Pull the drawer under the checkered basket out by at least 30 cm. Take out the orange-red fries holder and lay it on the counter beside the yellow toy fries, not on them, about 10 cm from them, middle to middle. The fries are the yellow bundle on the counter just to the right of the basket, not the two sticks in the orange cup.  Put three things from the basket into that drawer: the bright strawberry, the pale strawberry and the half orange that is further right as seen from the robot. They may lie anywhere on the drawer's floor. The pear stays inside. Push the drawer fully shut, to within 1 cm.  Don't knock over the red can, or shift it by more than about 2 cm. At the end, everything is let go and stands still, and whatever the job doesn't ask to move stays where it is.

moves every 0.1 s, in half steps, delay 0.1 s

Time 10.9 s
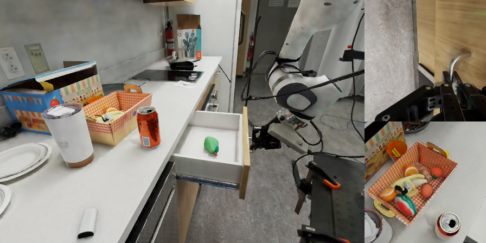C529 R566621407455584529418448525008e592462348

R604496468501498496492
R606496466501498496492
R593496470
R586496472501498496492
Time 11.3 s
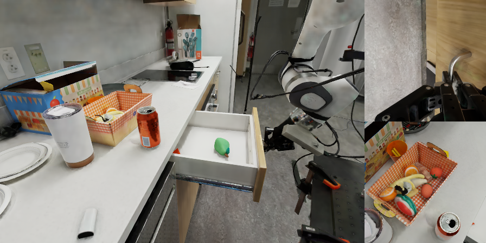C529 R577621404458586529417450525008e596460347

R577494474
R567494476502498498492
R560494479
R551494481
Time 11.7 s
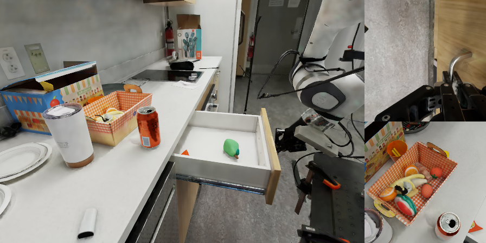C529 R586621402460587529416453526008e599459348

R545494483502498500492
R540494484
R538494484
R538494484
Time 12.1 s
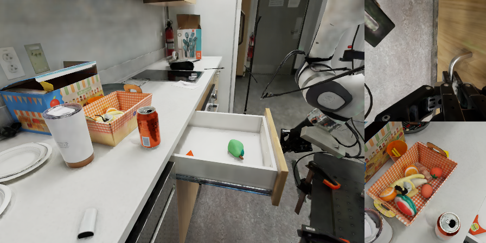C529 R590621401461587529415454526008e600459348

R540494484502496500492
R534494485
R529494488
R523494489
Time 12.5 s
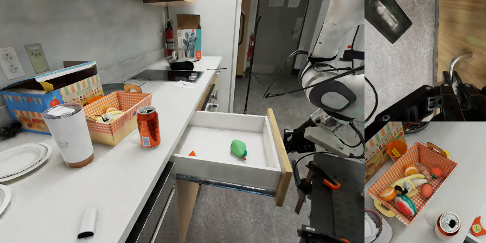C529 R593621400462588529415454526008e601458348

R519494490
R519494490
R519494490
R516494491
R510494492
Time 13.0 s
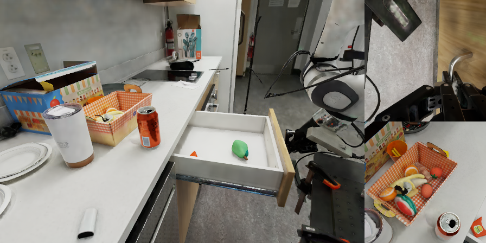C529 R595621399462588529415454526008e602458348

R503494495
R492494498
R486494499
R484494500
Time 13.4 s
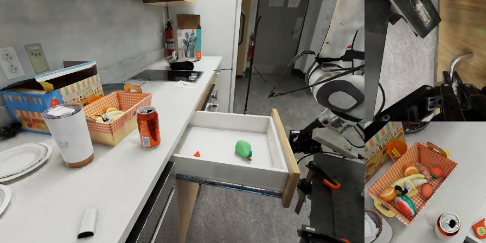C529 R598621399462588529415454525008e604458348

R484494500
R484494500
R484494500
R484494500
R484494500
R492496500500500502519
R500500498500500500519
R505476497500500500518
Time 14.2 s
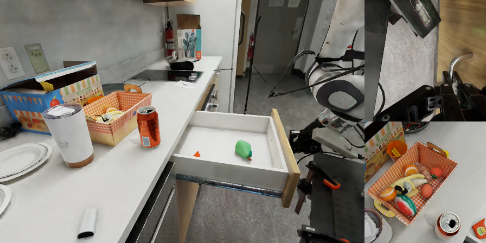C529 R597621399461587529415454525013e604457348

R518458494498502498509
R522418495498502491500
R524384495495504487500
R505362497491508484540
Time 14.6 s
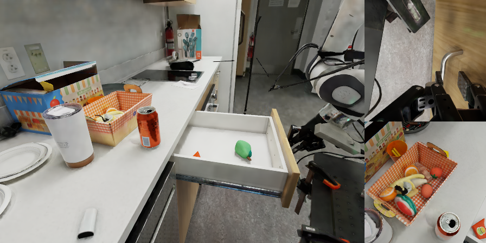C529 R598615398462588528413455522027e611454343

R482352498491510486540
R448394494486516491540e612474392
R425434496481522494540e550488433
R406466497477526495540e496496470
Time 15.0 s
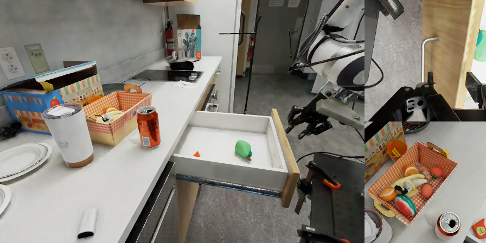C529 R595598399466591523412460525052e627448328

R424488499479524493533
R423506503477526493524
R427522506475528492515
R426532510473528494507
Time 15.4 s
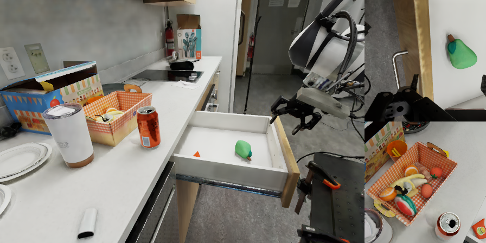C529 R581593397466592518414462533085e629447323

R447536517477522493500
R442540520477522493500
R434544522475522492500
R418544520471524493500
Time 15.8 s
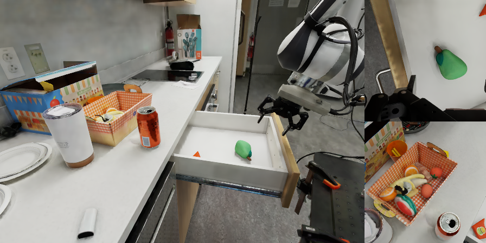C529 R571593397467594512417465543089e624447325

R436544520475520492500
R432546520475520492500
R424548518475522494500
R410550517471524493500
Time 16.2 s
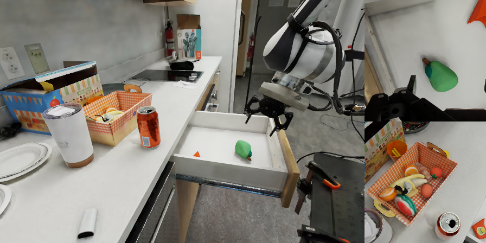C529 R561594398467594505420470552089e617448329

R427546514477520495500
R423550515477520493500
R417552512475520494500
R405552512471522493500
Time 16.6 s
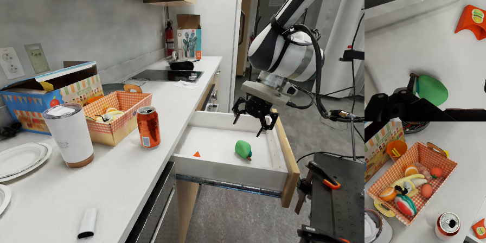C529 R550595399467594498424474560089e611450333

R423550514477518493500
R419554515475518492500
R415556512473520492500
R409556512473520494500
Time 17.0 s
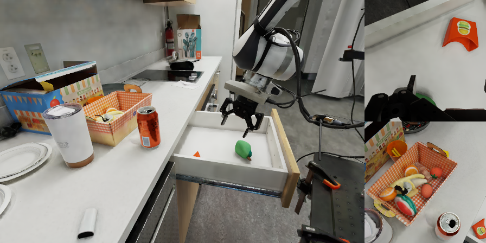C529 R538596399466593491428480567089e604453337

R424556512477518493500
R430558511479516493500
R439556509479516493500
R441554507479516493500
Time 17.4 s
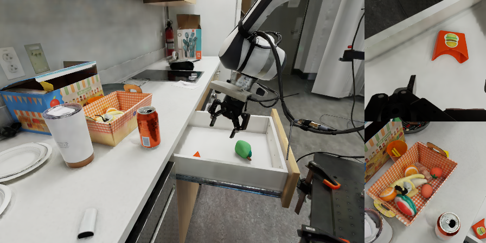C529 R528598400465592485432486572089e598457340

R447552507481516494500
R454550504483514494500
R461550501485512495500
R465548500485512495500
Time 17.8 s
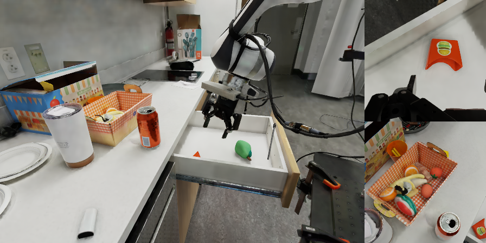C529 R522599401464592481434490575089e594459343

R467548501487512495500
R467548501487512495500
R467548499487512495500
R472548498487512495500
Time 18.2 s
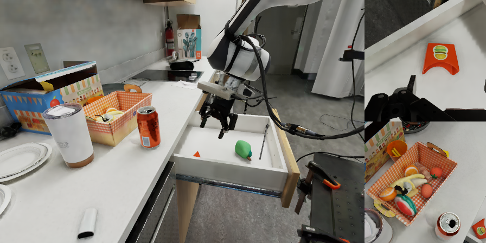C529 R519599402464591480435492576089e592461344

R478548497489510495500
R482546498489510495500
R484546497489510495500
R486544497491510496500
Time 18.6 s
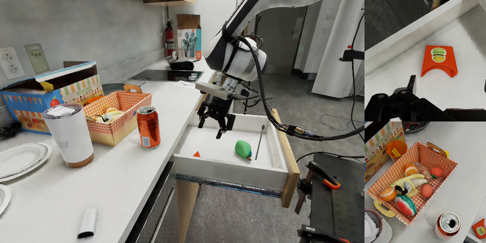C529 R517600402464591479436493576089e591462345

R486544497491510496500
R490542498493508494500
R495538497493504494500
R498528498495502495500
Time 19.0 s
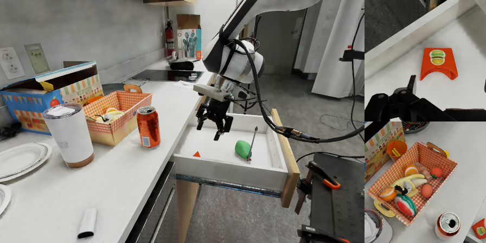C529 R516602402464591477438495579089e589463346

R500516498
R502504498
R502494498
R504490499
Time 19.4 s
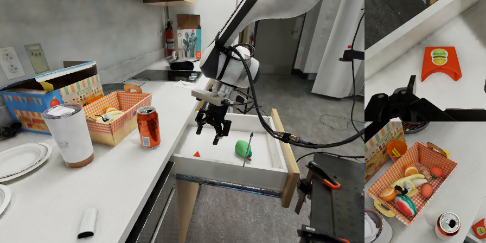C529 R515606402466591476439498579089e586466348

R505492497
R505492497
R505492497
R505492497
R507492497
R507494497
R509498496
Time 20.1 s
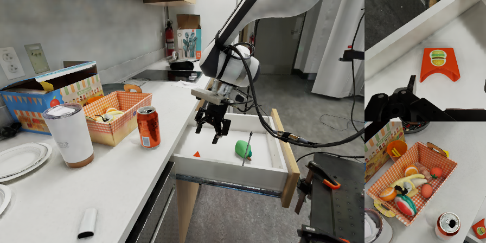C529 R515605402465591476439498579089e587465347

R509500496
R507502495
R505502497
hold
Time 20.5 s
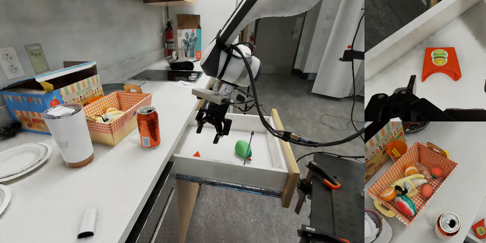C529 R516605401465591476439498579089e587465347

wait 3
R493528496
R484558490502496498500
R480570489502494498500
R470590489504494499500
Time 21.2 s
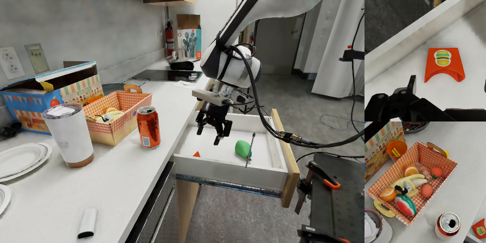C529 R516607399466591475438499579089e586466347

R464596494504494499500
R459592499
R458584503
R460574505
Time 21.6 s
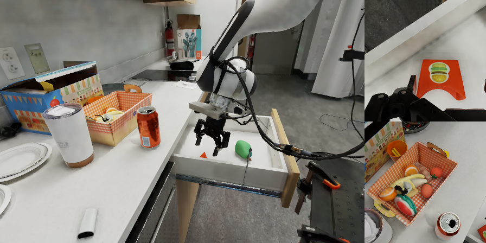C529 R514617396469592475436500577089e581470349

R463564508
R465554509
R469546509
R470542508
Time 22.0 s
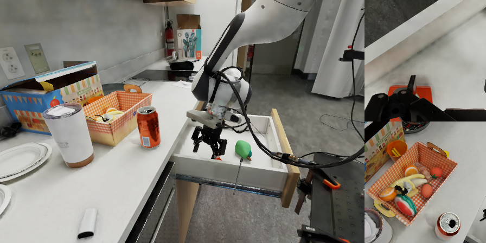C529 R512624395470592475436500577089e577475351

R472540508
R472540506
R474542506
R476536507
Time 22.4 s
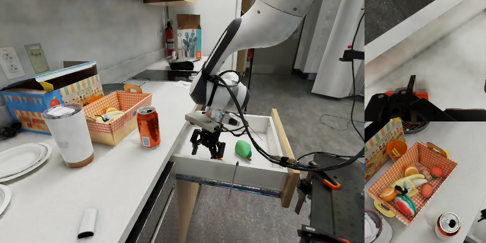C529 R511626394470592475436500577089e576477351

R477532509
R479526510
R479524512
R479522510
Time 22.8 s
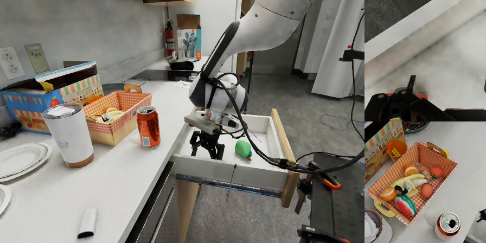C529 R510628394470592475436500577089e575478352

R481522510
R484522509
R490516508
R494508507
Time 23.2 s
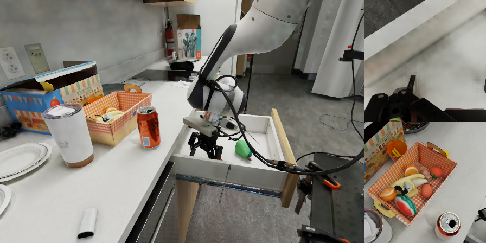C529 R508630395469592476436498577089e574480352

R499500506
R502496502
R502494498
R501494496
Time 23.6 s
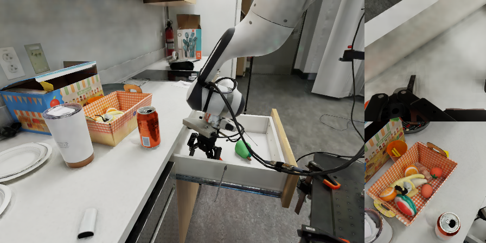C529 R508631396468592476436498577089e573481354

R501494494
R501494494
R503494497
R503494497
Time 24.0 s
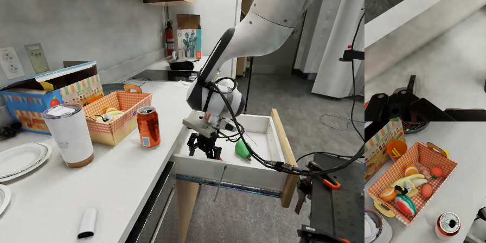C529 R507631396468592476436498577089e574481354

R503494497
R503494497
R515460505
R529426515
R553400518
R577386515
R597404497495500495500
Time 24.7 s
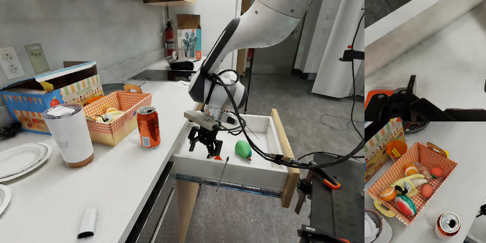C529 R509623399466591477436495577089e577476352

R602430482494500492500
R600454473494500490500
R576476474494500490500
R564482478495498493500
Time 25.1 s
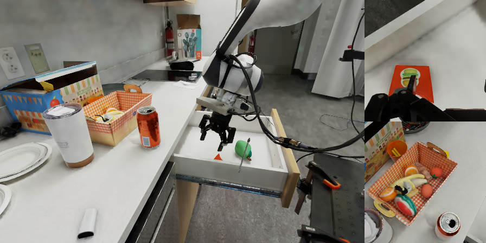C529 R521612400467591477437496577089e585467348

R555486482495498493500
R553486485497498495500
R548486488497498495500
R543486491
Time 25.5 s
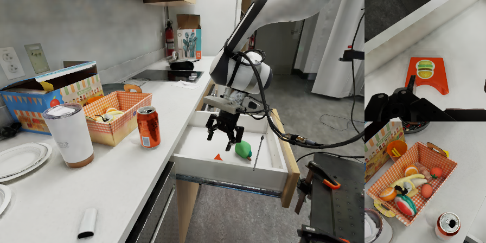C529 R527611397468592476437498578089e589464347

R539486492497496495500
R536486494497496495500
R534488493
R534488493
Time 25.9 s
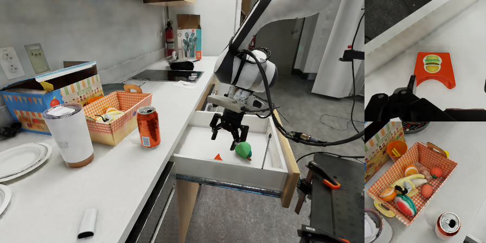C529 R531610397469592476437499578089e591462346

R530490494
R526490495
R519492496
R517494496
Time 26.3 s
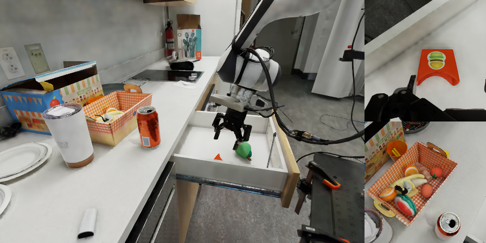C529 R533609396469592476437499578089e592461345

R515494497
R515494497
R513494499
R508496500
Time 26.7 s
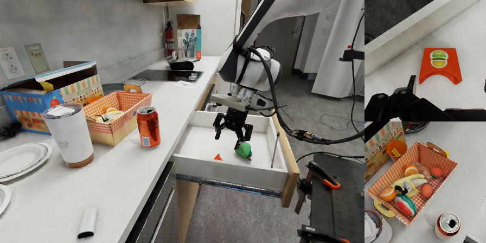C529 R534609396470592475436500577089e592461345

R504498499
hold
hold
hold
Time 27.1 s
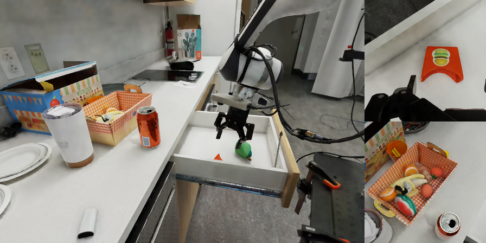C529 R535609396470592474436501577089e593461345

hold
R491528494
R485556484500504500500
R481562483
R475580484
R476584490
R472582498
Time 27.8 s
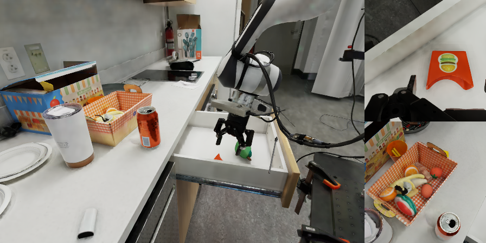C529 R534614392471592473437503577089e590463346

R470574504505500503500
R470566508505500503500
R471558510505502503500
R475550513505502503500
